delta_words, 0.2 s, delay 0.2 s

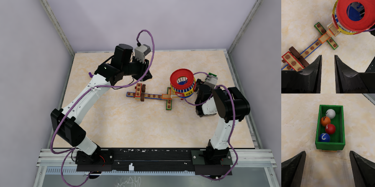R 377 921 569, 46 24 85, 88 -2 -47, 80. L 15 673 492, 74 51 43, 62 -29 -72, 22. Camera 959, -3 87 50, 100 4 0

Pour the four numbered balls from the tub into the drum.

R right 5 up 4 away 4 tipaway 2 cw 2 tipleft 1 open 1 L right 1 up 1 away 2 tipaway 0 open 1
